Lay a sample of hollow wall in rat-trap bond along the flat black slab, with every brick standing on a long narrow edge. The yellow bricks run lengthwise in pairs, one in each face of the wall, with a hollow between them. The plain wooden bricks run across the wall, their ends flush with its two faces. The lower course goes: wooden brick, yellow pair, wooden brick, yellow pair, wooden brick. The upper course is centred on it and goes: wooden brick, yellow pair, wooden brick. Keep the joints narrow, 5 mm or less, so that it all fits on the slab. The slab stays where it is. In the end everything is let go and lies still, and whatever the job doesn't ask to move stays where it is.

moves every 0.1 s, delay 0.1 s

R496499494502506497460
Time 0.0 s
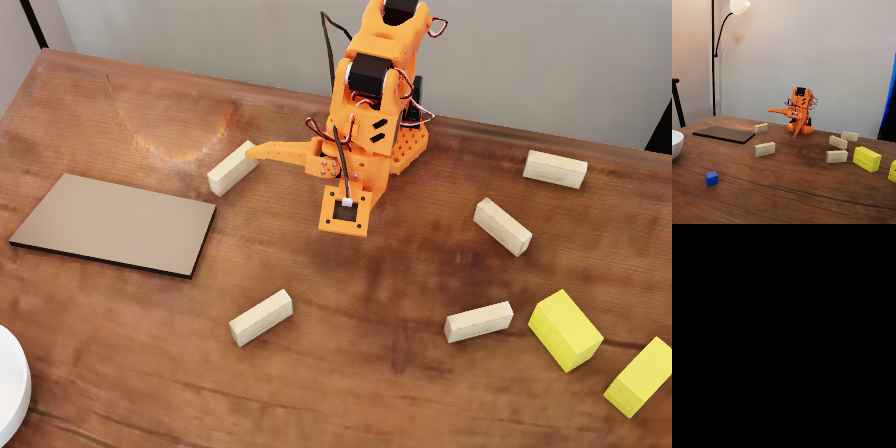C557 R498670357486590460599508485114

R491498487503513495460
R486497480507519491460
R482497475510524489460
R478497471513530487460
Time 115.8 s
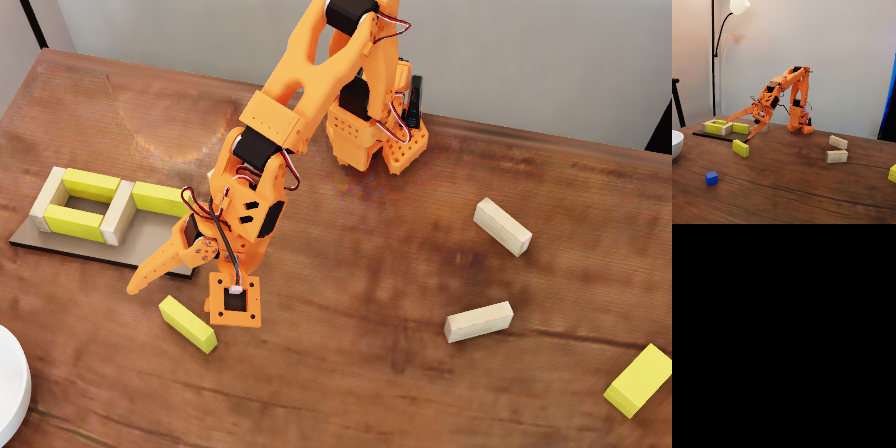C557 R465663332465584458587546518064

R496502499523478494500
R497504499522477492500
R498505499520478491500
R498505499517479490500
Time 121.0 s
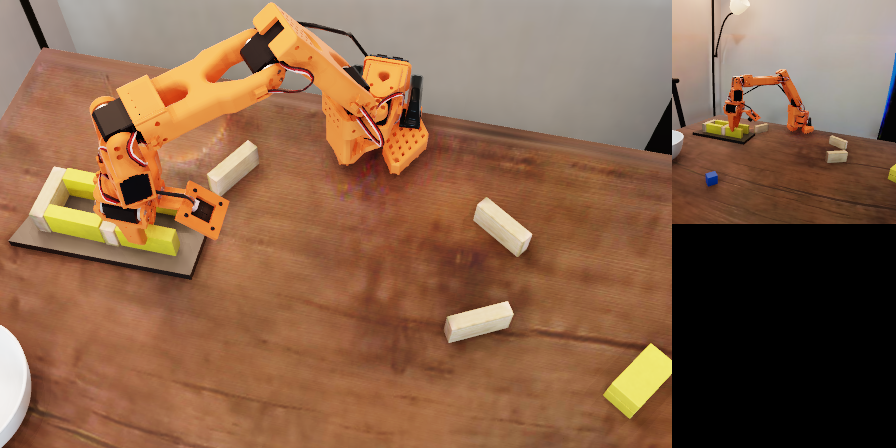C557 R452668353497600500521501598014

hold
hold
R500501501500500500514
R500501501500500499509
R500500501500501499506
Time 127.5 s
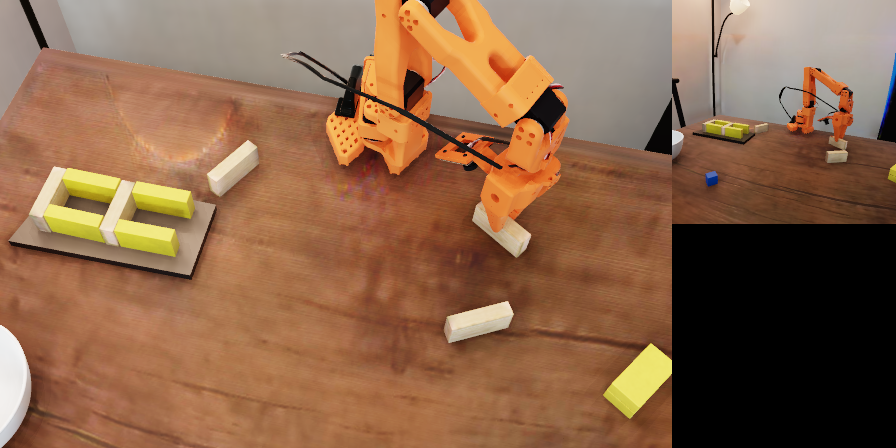C557 R542671361496600500426497432014

R491479486499505498490
R486480475498509497490
R469487465499517499490
R456493461500521499490
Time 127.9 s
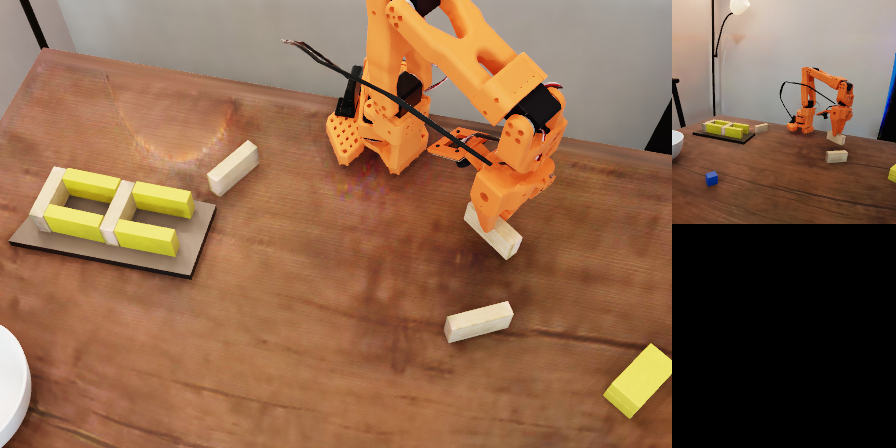C557 R537665355497600500420498440014

R445496467500522500490
R440497474501522500490
R437497485500522500490
R435497493499522499490
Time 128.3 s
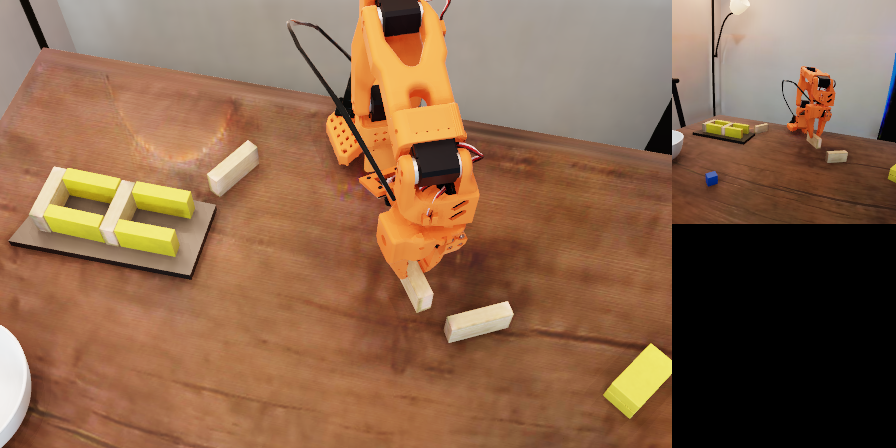C557 R515663341498600501406498467014

R435496505499522500490
R435496514500521500490
R439497524500520499490
R443497532500520500490
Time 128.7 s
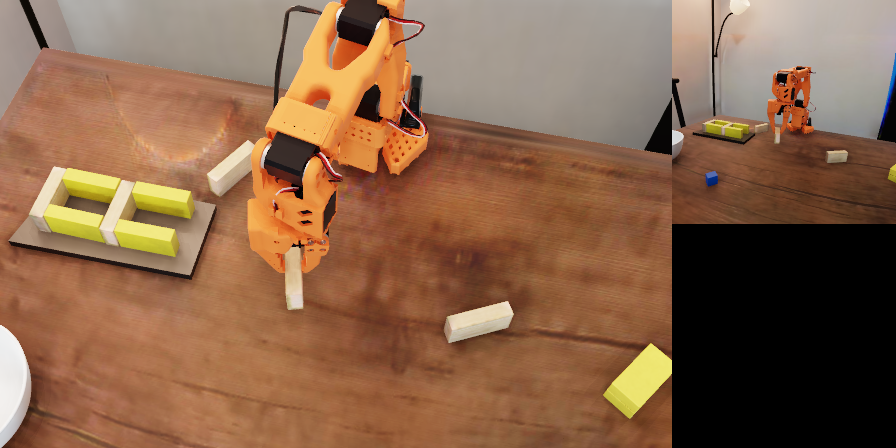C557 R488662343499600501400499497014

R454498535500518500490
R462498535500516500490
R474507525500510500490
R483515515500505500490
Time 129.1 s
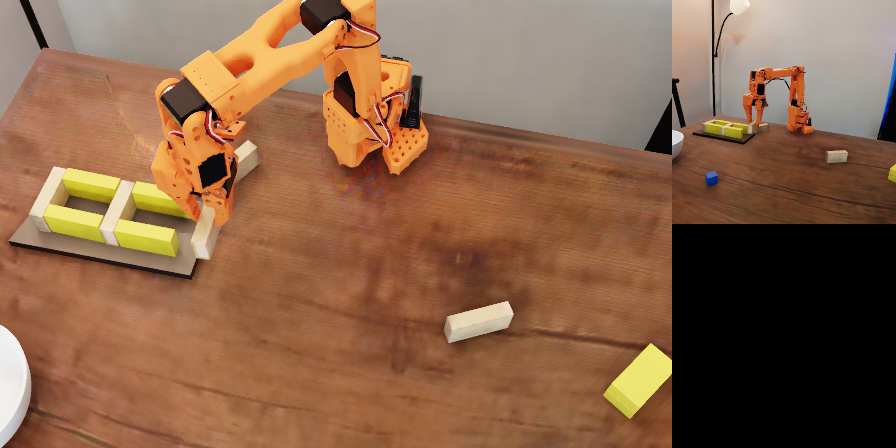C557 R469662356500600501402499521014

R492510507
R498503505
R498500502
R498499503
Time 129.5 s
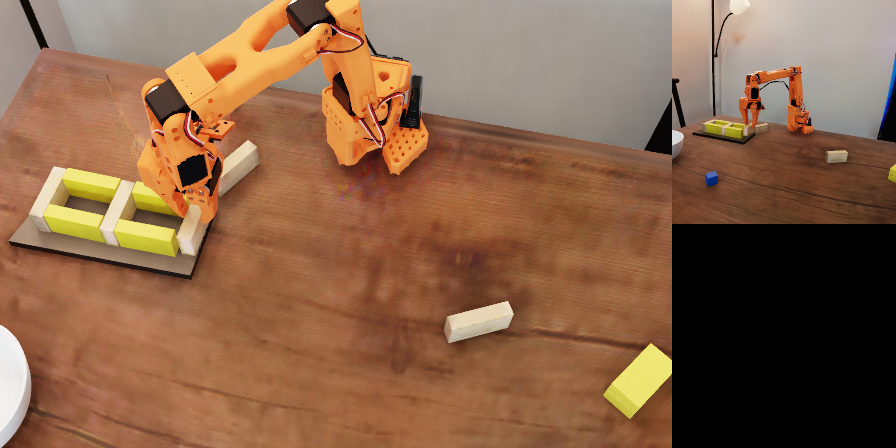C557 R466666358500600501403500524014

R498499502
R498499502
R499500502
hold
hold
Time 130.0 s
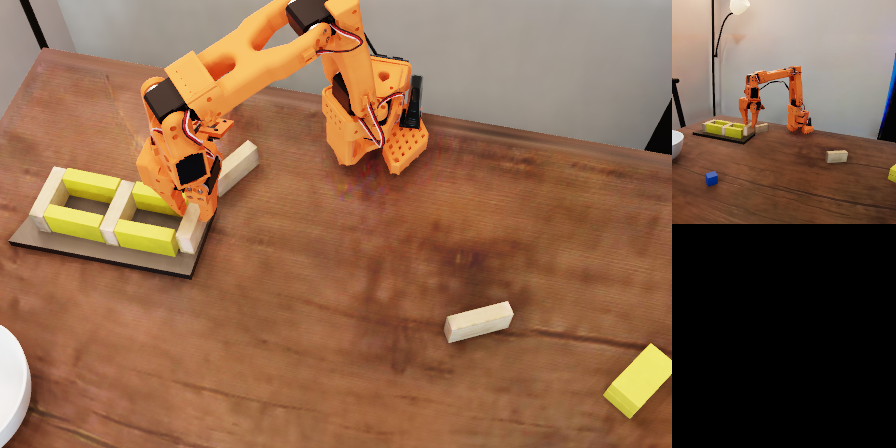C557 R466666358500600501403500524014

hold
R499502500
R498505501
R498507501
R499505501
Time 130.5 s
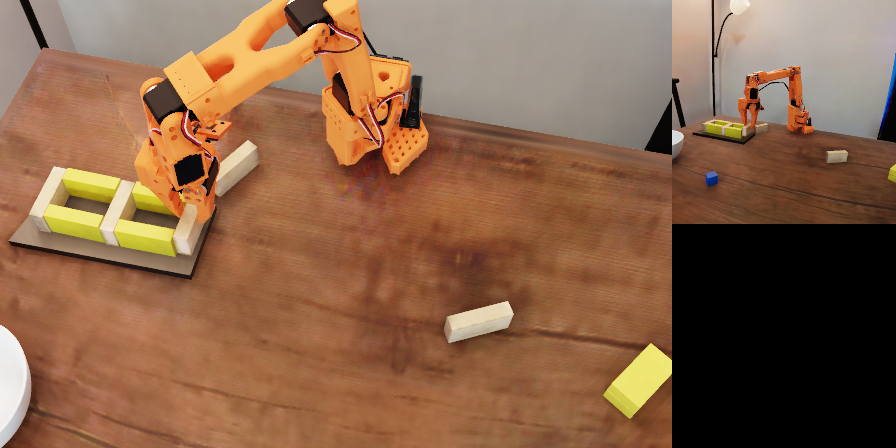C557 R465666358499600501403499524014

R499505501
R499506501
R500504501
hold
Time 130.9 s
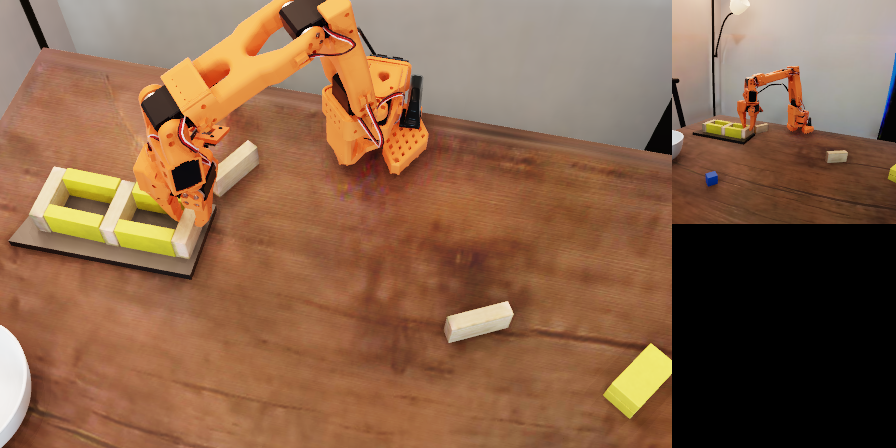C557 R465668358499600501403499524014

hold
hold
R501501500500500500540
R500501500500500500540
R500500500500500500540
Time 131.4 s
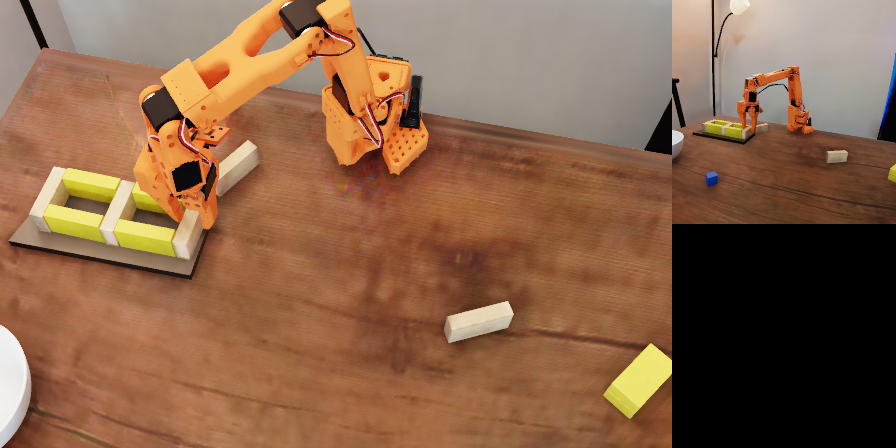C557 R465669358499600501403499524031

R500500500500500500528
R500500500500500500515
R500500500500500500507
hold
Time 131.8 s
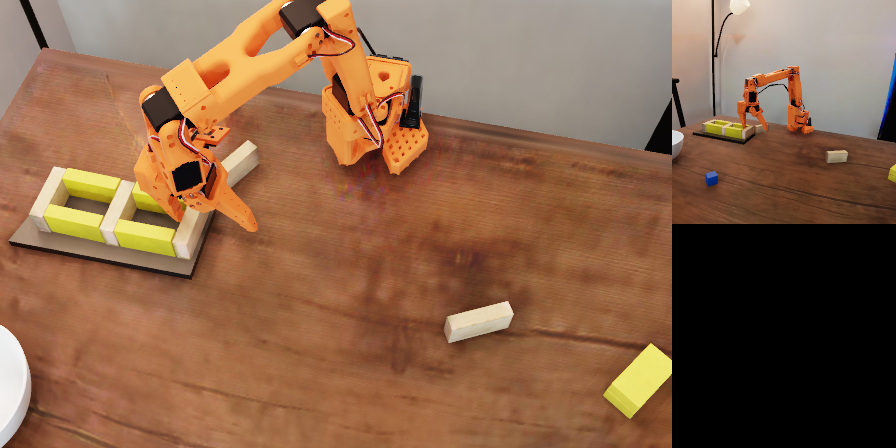C557 R465669358499600501403499524068

hold
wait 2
R498492500
R495484500499500501500
R501481491499498502500
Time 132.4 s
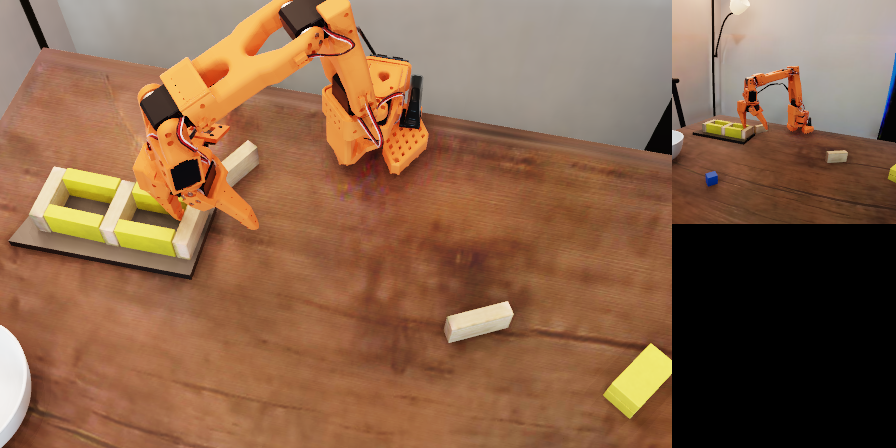C557 R464667359500600501403499524069

R508481482498496502500
R517489470497493504500
R524497462496491504500
R538501458496488503500
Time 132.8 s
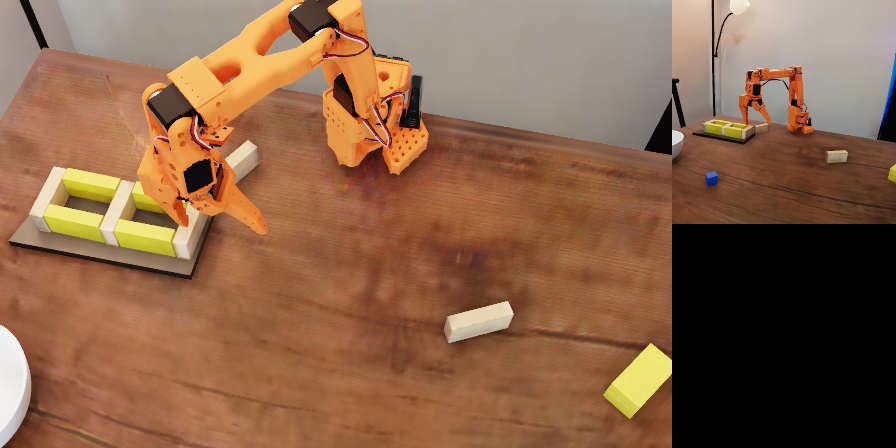C557 R469663351498600500402498518069

R547501456495487503500
R555501462494486502500
R559501468493486501500
R564501477494486500500
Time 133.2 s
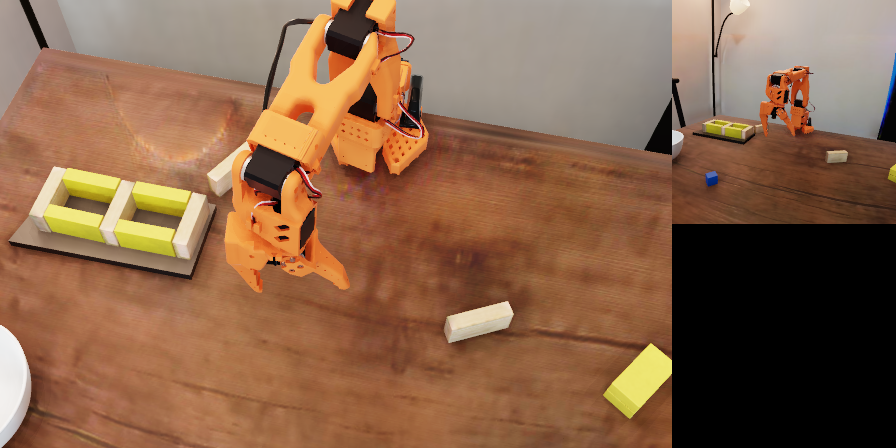C557 R489664336495600493400495501069

R566501484494486499500
R564501493494487498500
R562501500494487497500
R549500505496490497500
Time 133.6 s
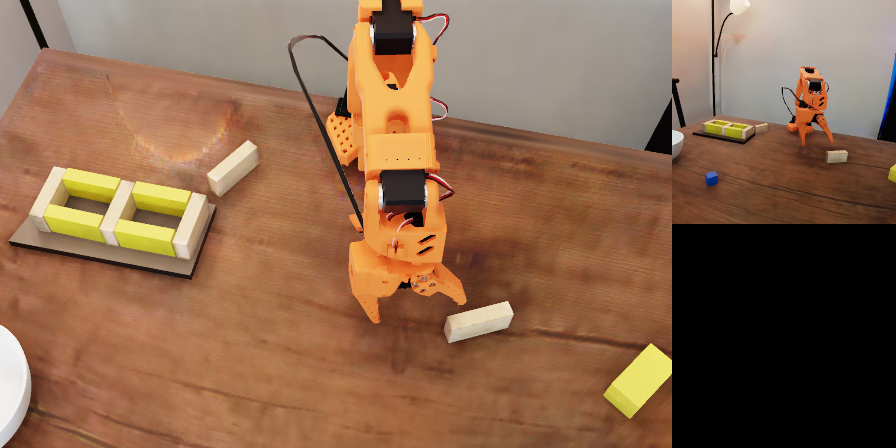C557 R515665331499599485401497483069

R537499506497492497500
R520499503497496498500
R508499502
R504498501
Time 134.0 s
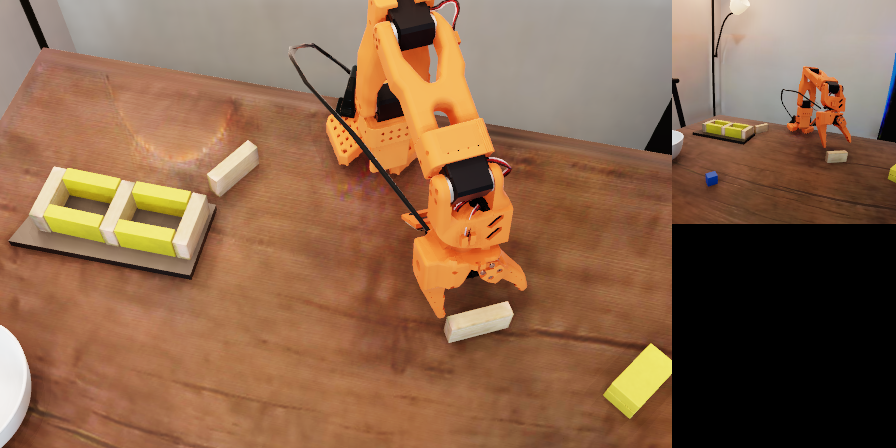C557 R527666333503598482403499475069

R504498500
R504498500
R503497499
R503498500
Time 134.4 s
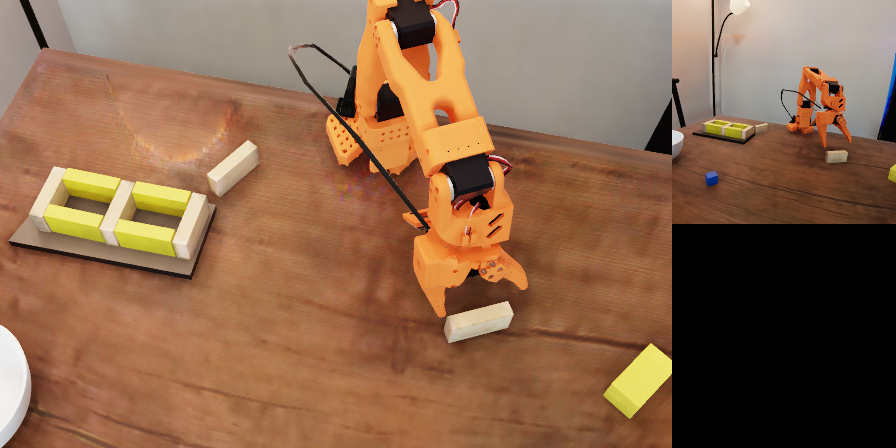C557 R527666333504598481403499475069

hold
hold
hold
hold
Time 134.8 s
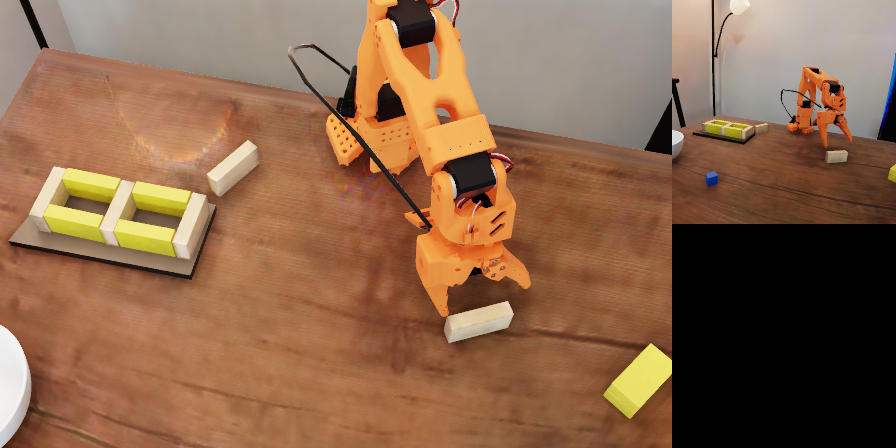C557 R528665333504598481403499475069

R500507500501498501500
R500515499502498501500
R501516500
R500515501
R500513501
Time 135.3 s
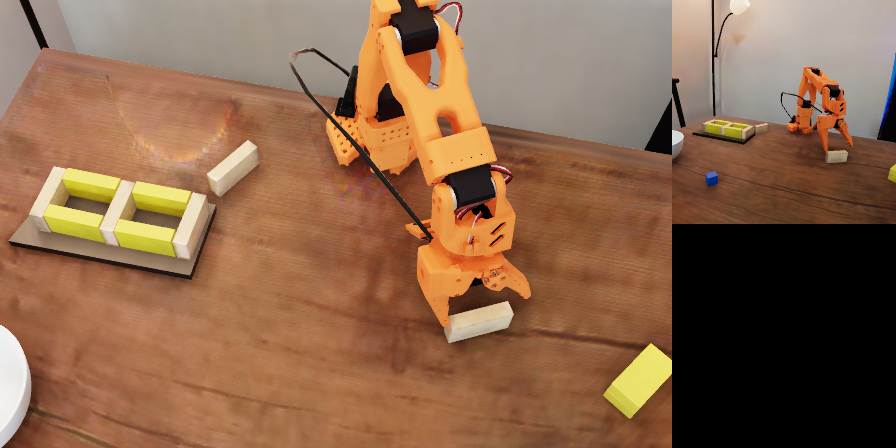C557 R528669331504598480403499474069

R500513502
R500509502
R500505502
R500503501
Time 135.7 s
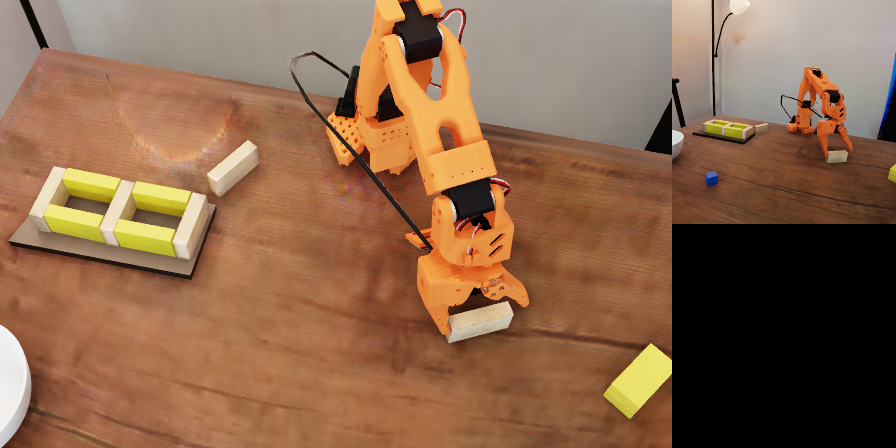C557 R528672331504598480403499474069

R500503502
R500503502
R500502501
hold
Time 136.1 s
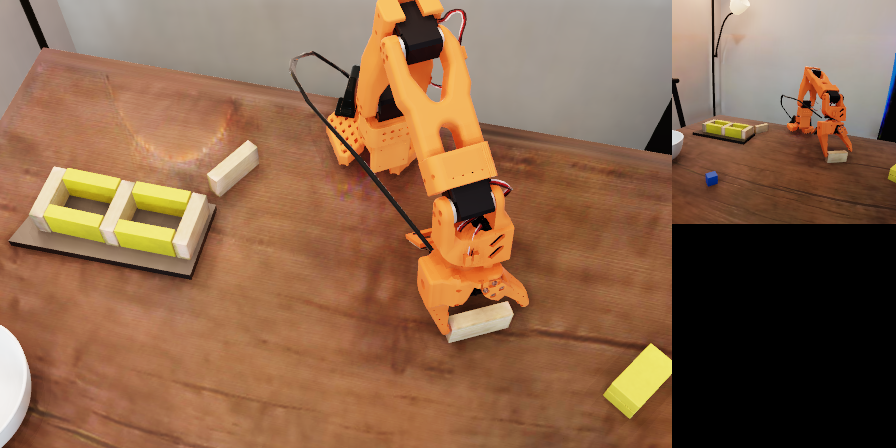C557 R528672332504598481403499474069

hold
hold
hold
R499500500500501500460
R499500500500501500460
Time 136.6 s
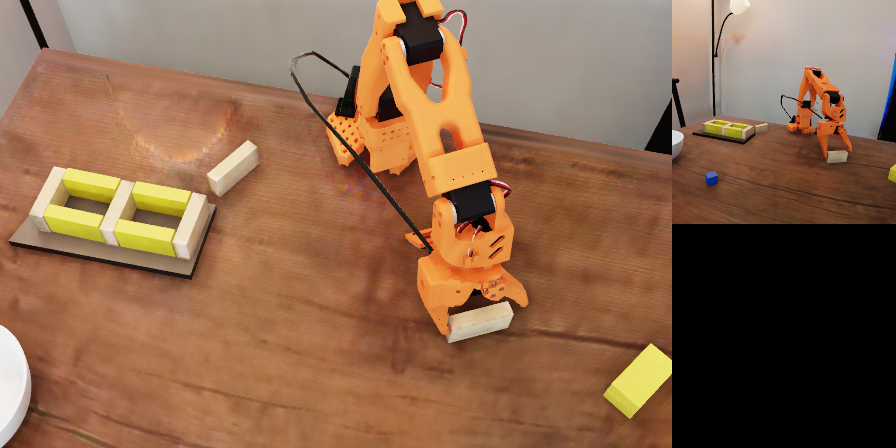C557 R528672332504598481404499474065

R500501500500500500460
R499500500500500500460
R500500500500501500460
hold
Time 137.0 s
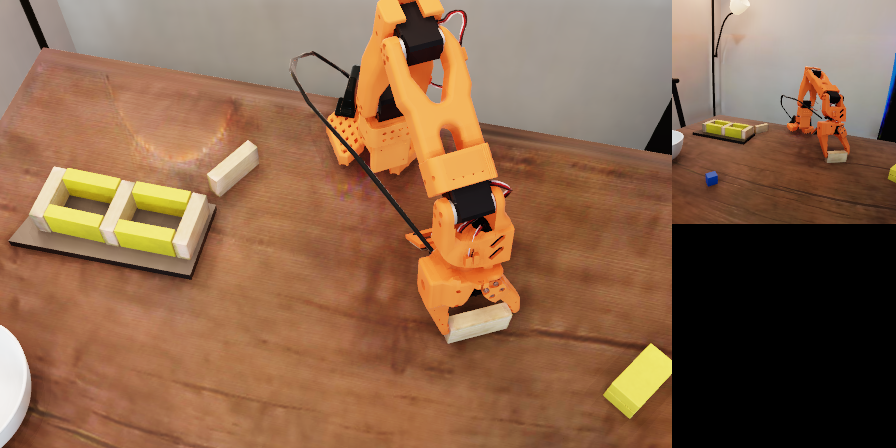C557 R528673332504598481404499474060

hold
R500491500499500500490
R500482500
R490480495498506499490
R480481487497513499490
R469487486499520499490
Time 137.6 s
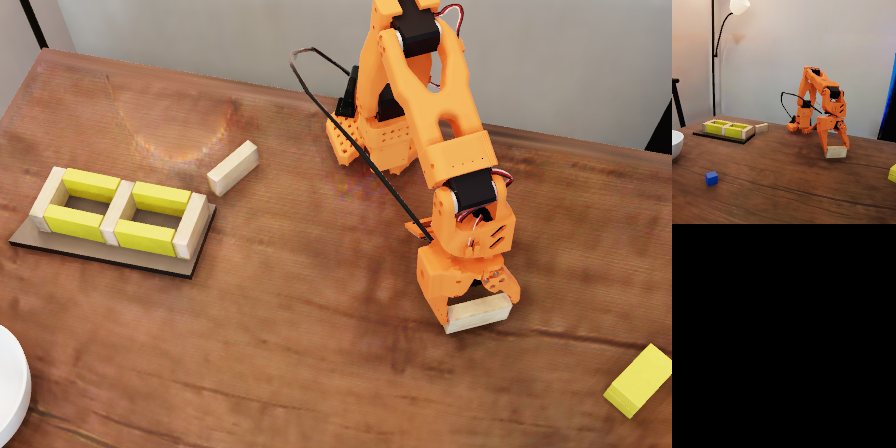C557 R527669332503598483403499477060

R464492486499523499490
R454494489499528499490
R445492490499533499490
R440491496499535499490
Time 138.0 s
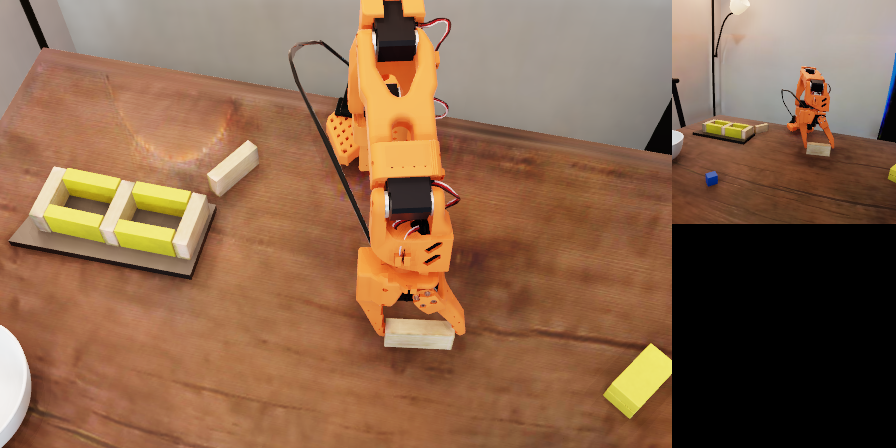C557 R510665326498598480401500512060

R439491501498534499490
R439492508498534499490
R440492514498535499490
R441491522499535499490
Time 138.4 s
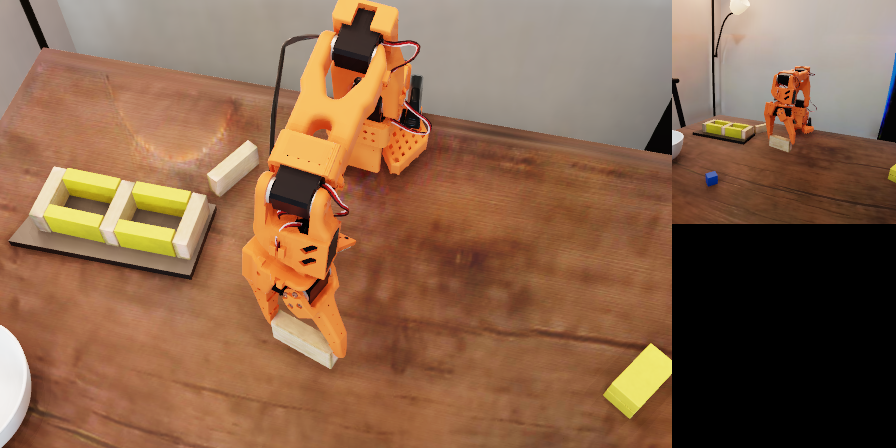C557 R486662327490598481419503558060

R442491527498534499490
R445492534498534500490
R448492539498533500490
R453492544498533500490
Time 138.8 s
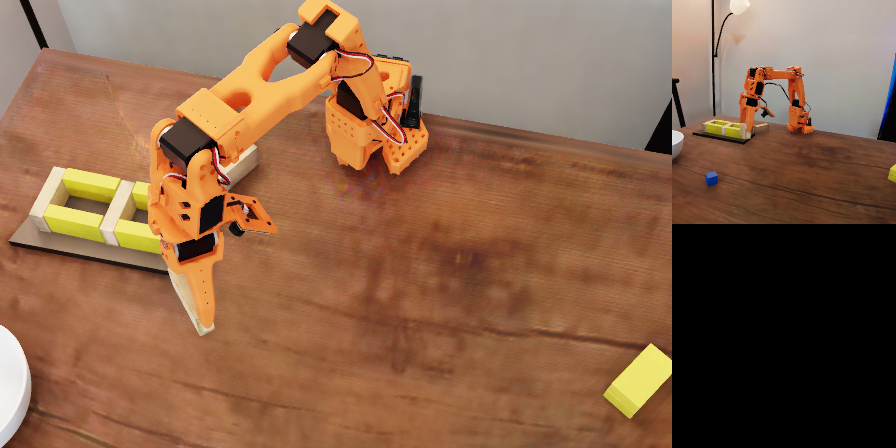C557 R462659338484598486456505589060

R457492548498533500490
R465492548498529500490
R472493545499526500490
R480496538499521500490
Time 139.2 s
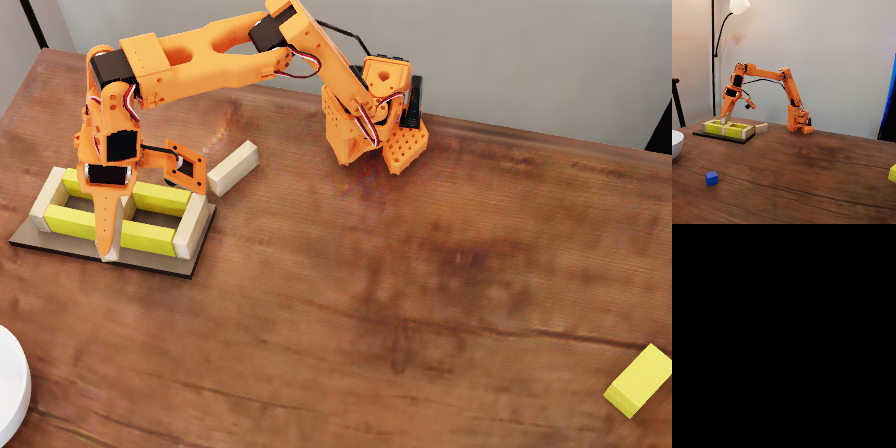C557 R445656356480598492498507600060

R484498532499517501490
R487505524499512500490
R488511519500509500490
R493508510500505500490
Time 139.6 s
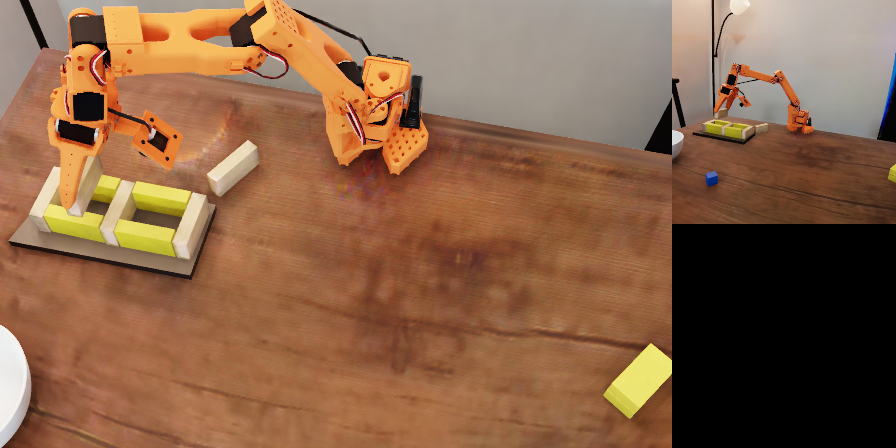C557 R439658367480598496518508598060

R496500505500503501490
R496496503499502502490
R498498503
R499498504
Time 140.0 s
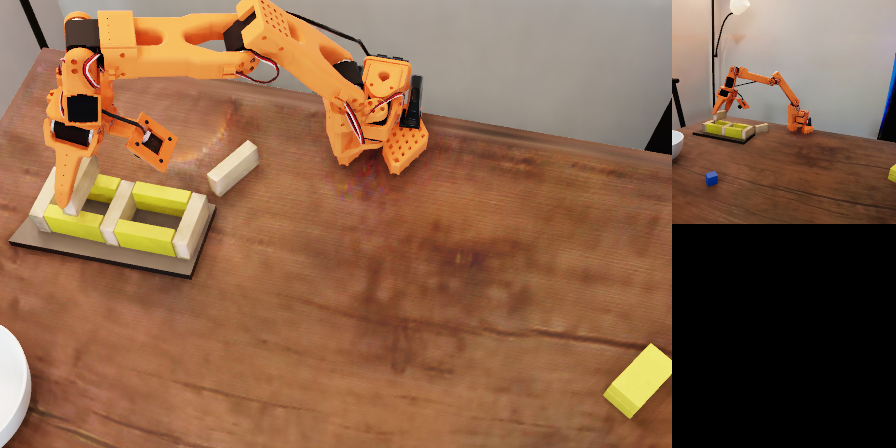C557 R437659368479598496520508598060

R499498504
R499499503
hold
hold
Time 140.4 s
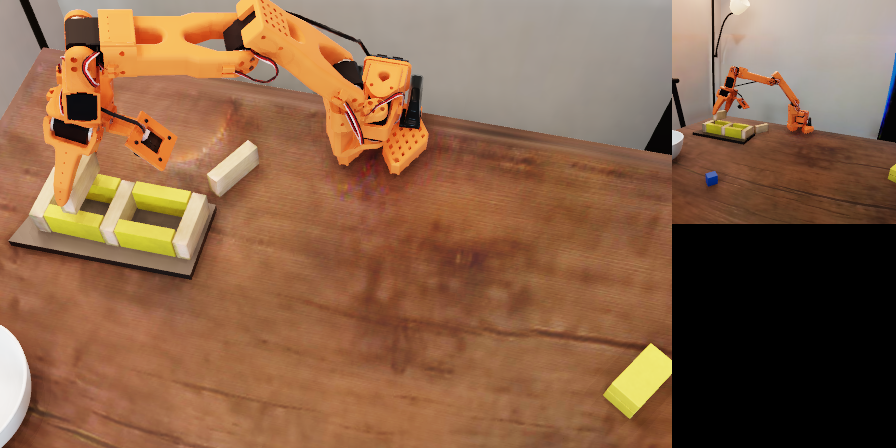C557 R437659369479598497521508597060

hold
hold
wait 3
R500504500
R499506500500501499490
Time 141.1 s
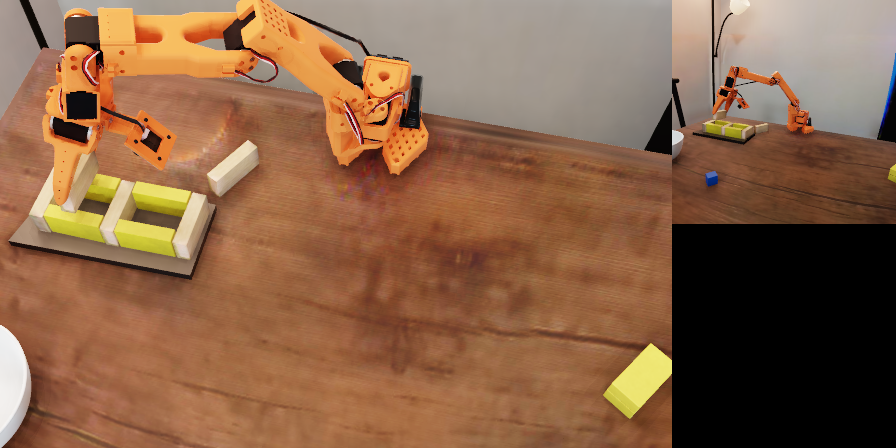C557 R437659369479598497521508597060

R500508501
R499505501
R499506501
R499507501
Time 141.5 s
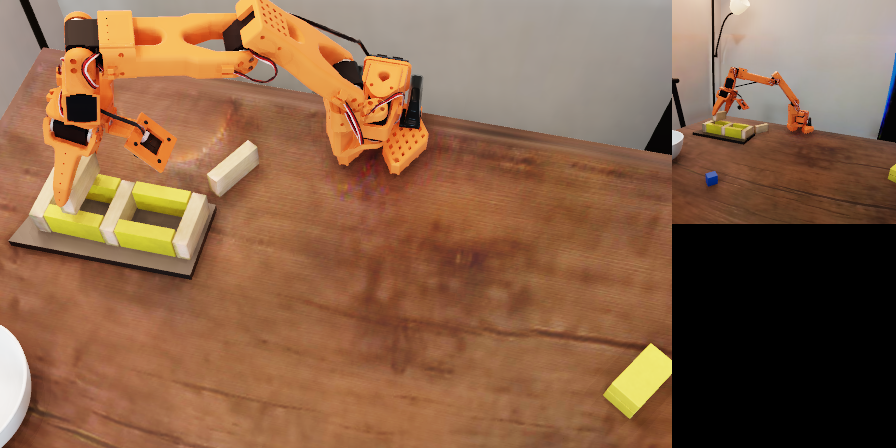C557 R436660369479598497522508597060

R499505501
R500503500
R500503500
R499502500
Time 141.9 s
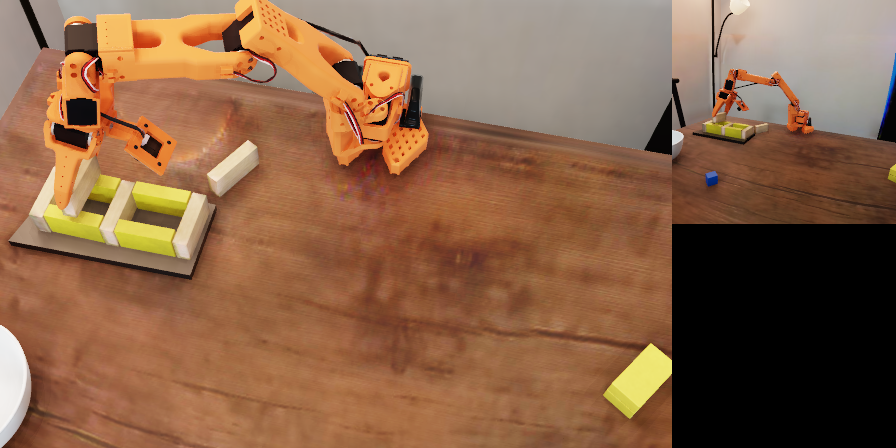C557 R436662369480598497523508597060

hold
R500502500
hold
hold
hold
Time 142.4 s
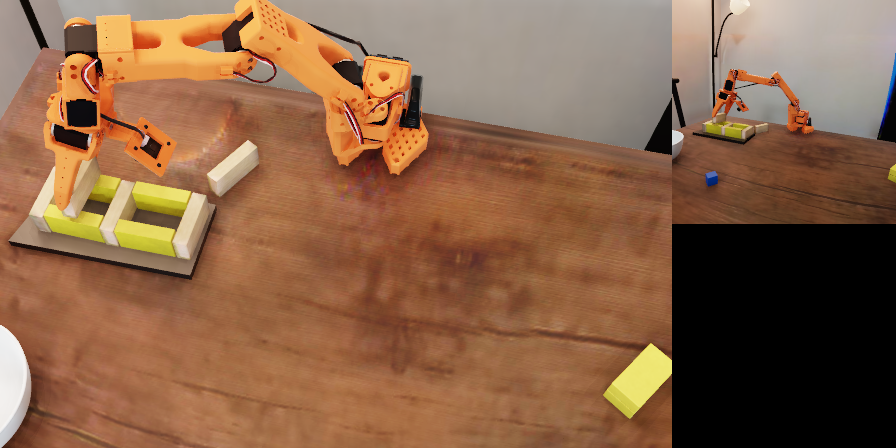C557 R436662369480598497523508597060

hold
R500500500500500500514
R500500500500500500512
R500500500500500500509
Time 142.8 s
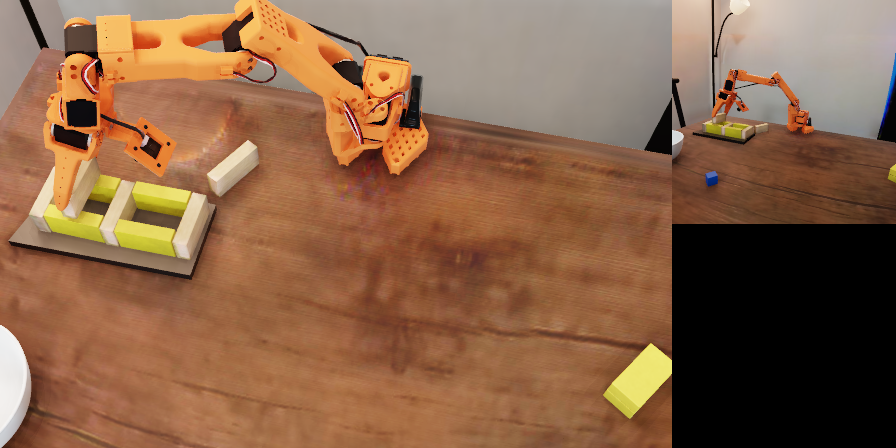C557 R436662369480598497523508597065

hold
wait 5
R502494502
R503487503500499501500
R504479498500497503500
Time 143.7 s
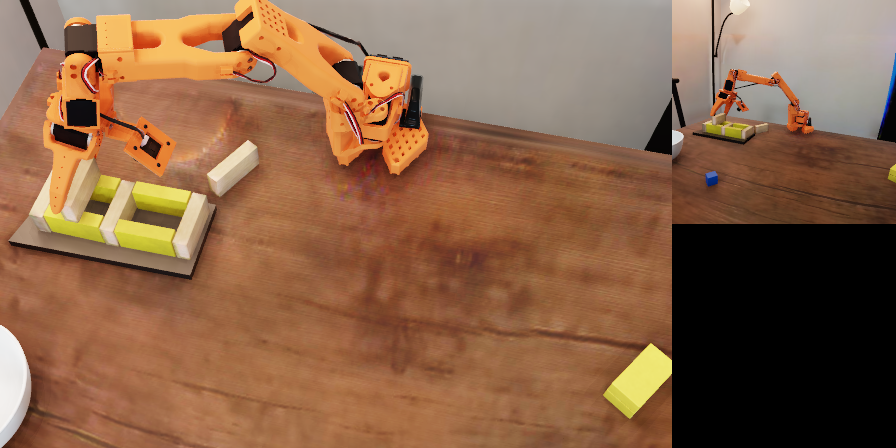C557 R436661369479598497523508597070

R505472492499495506500
R505470480499490509500
R506469472498486511500
R511473454498478512500
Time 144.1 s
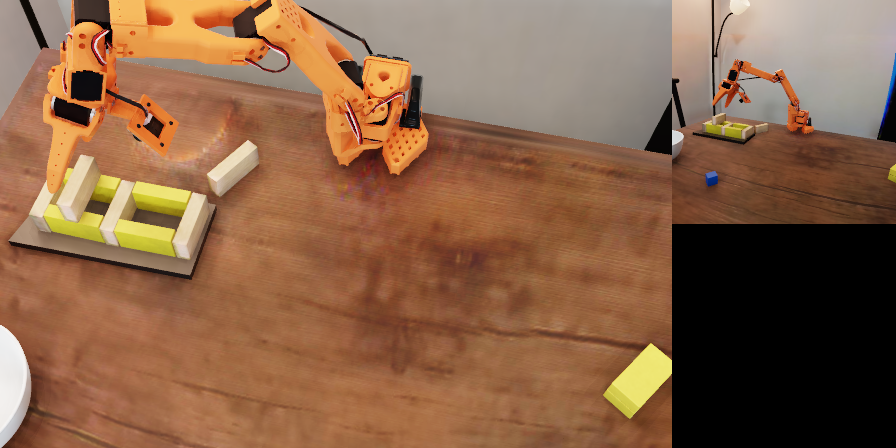C557 R438652367471596494517511598070

R514476442498472514500
R522484438498470510500
R528492440500470506500
R534497442500469505500
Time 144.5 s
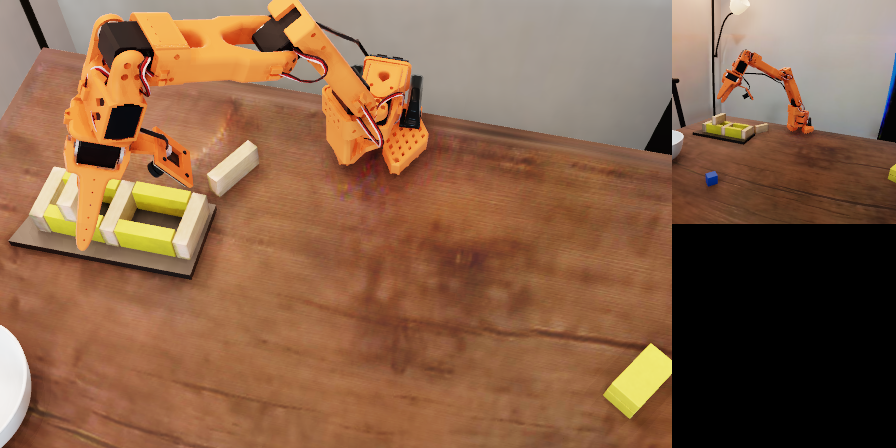C557 R445644345463590479478514597070

R538501445500470505500
R544503450501470503500
R547500453500470504500
R551499458499471504500
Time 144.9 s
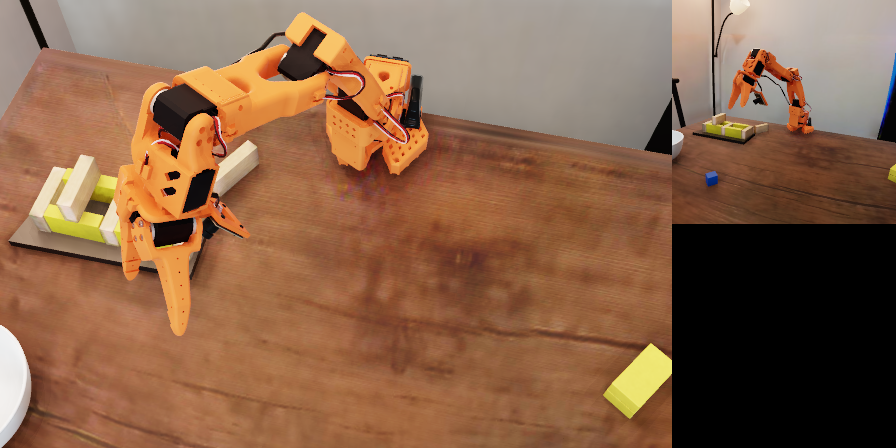C557 R462643324469588464439511578070

R555500461499471504500
R558500467499471504500
R560500471498471504500
R563499477498471504500
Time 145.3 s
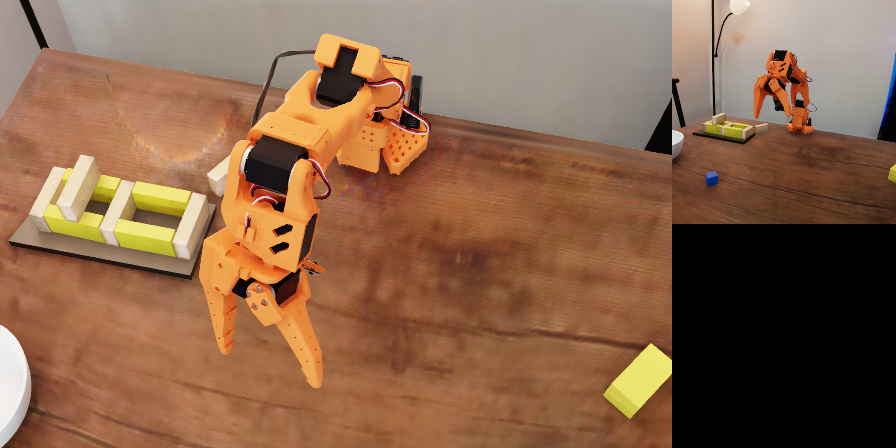C557 R484643310482586452412508548070

R565500482498472503500
R566501488498472503500
R567500493497472504500
R567500499497472503500
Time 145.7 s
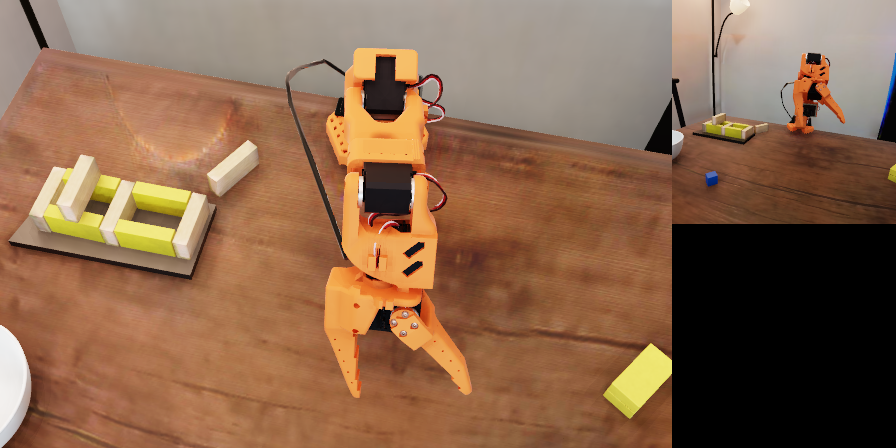C557 R510643303498583445401504510070

R567501504497472503500
R565507510499473503500
R564512515501473504500
R560522520503474505500
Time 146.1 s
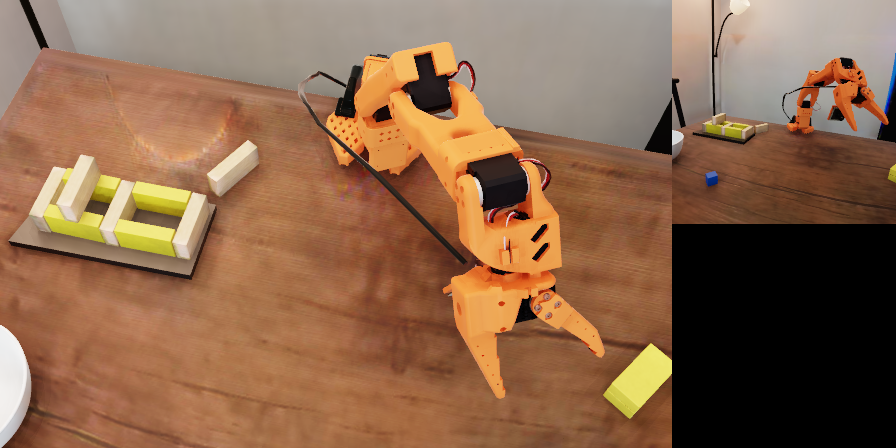C557 R536644306516581444404500472070

R556528523503476505500
R544536523506480506500
R535542521507483507500
R524535515506488506500
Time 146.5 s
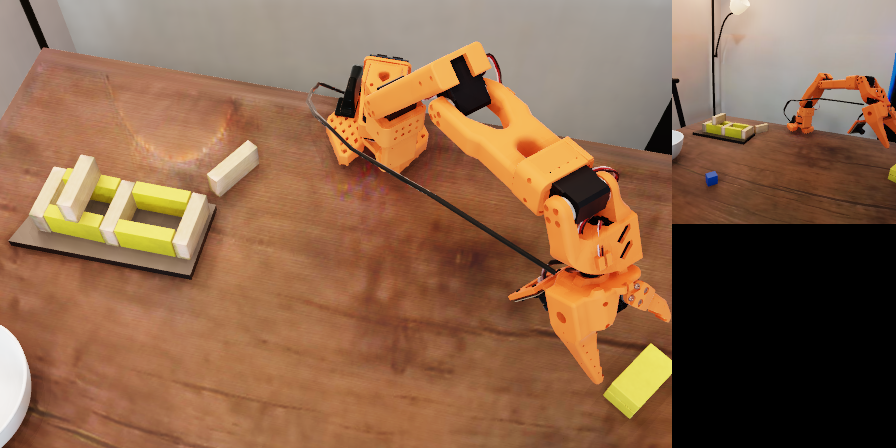C557 R556656314526585455417496444070

R518526513505491504500
R511512507502495502500
R507502504500497500500
R505499502
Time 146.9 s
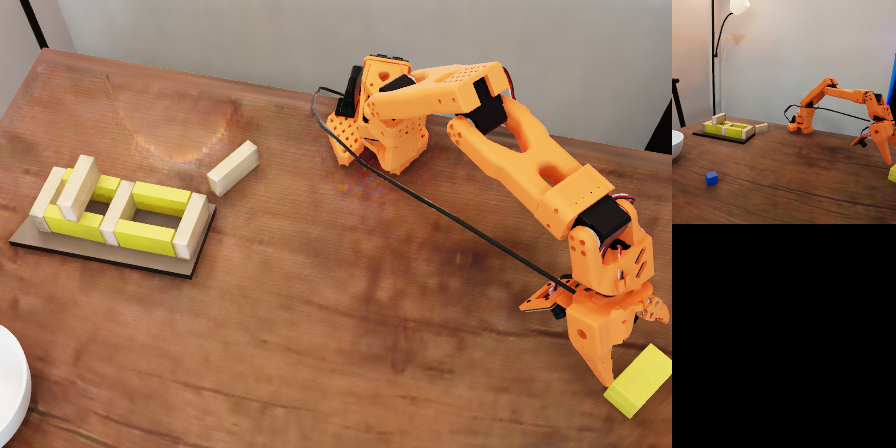C557 R561665318525589463422495437070

R504500503
R504500503
R504500503
R504499502
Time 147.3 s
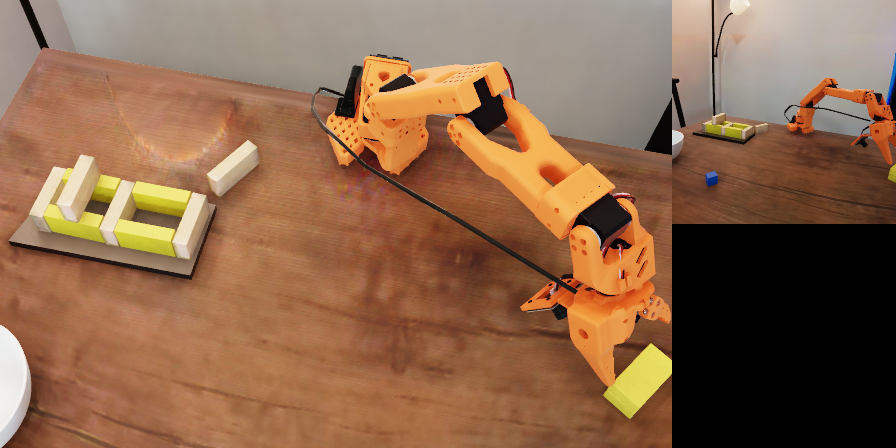C557 R561665318525589462423495437070

R502501502
hold
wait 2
R502507499500499500493
R504512498500499500493
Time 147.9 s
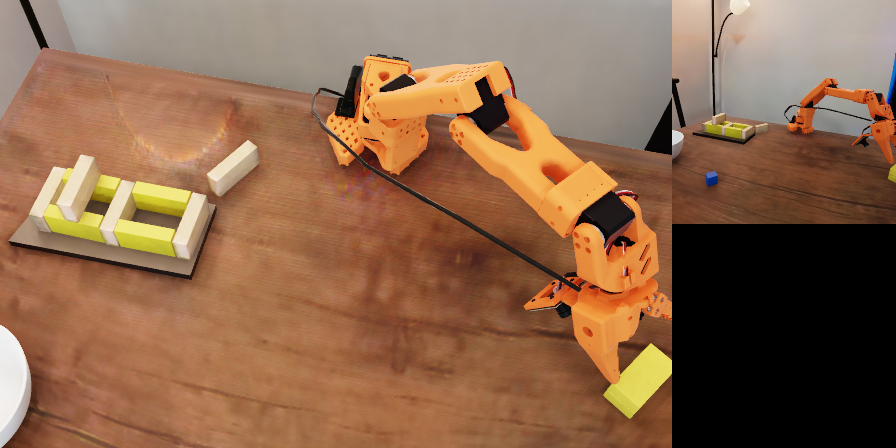C557 R562665318526589462423495436069

R504515498
R505512496500501499500
R503507498
R501502500
